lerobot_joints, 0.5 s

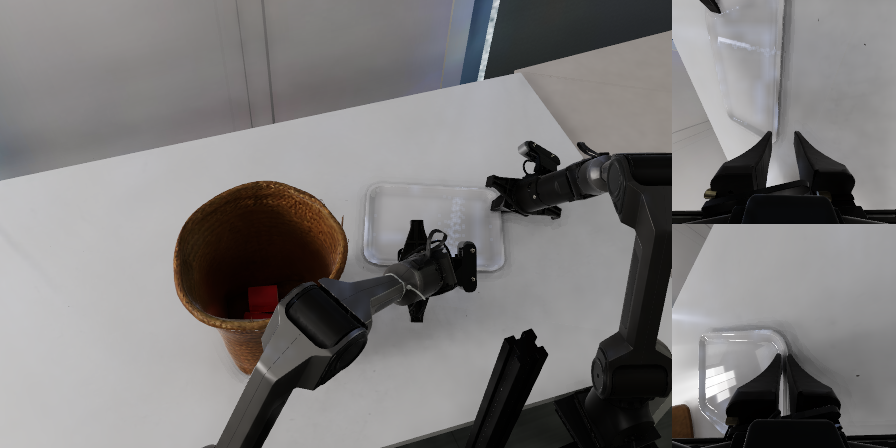R joints -13 120 -60 73 30 -53, 440 -322 15, 50 33 -80, -30 -80 -52, 8. L joints -63 122 -85 39 39 14, 314 -90 62, 55 -11 -83, -79 25 -56, 30. Camera -333 229 1111, 59 -17 -79, -28 -96 0
{"right_j1.pos": -13.4, "right_j2.pos": 119.5, "right_j3.pos": -59.7, "right_j4.pos": 72.5, "right_j5.pos": 29.7, "right_j6.pos": -53.3, "right_grip.pos": 8, "left_j1.pos": -63.2, "left_j2.pos": 122.2, "left_j3.pos": -85.1, "left_j4.pos": 39.0, "left_j5.pos": 39.2, "left_j6.pos": 13.5, "left_grip.pos": 31}

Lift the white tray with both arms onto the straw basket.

{"right_j1.pos": -13.7, "right_j2.pos": 118.9, "right_j3.pos": -59.5, "right_j4.pos": 71.3, "right_j5.pos": 28.7, "right_j6.pos": -54.3, "right_grip.pos": 0, "left_j1.pos": -61.9, "left_j2.pos": 126.5, "left_j3.pos": -90.6, "left_j4.pos": 38.5, "left_j5.pos": 40.4, "left_j6.pos": 16.7, "left_grip.pos": 30}
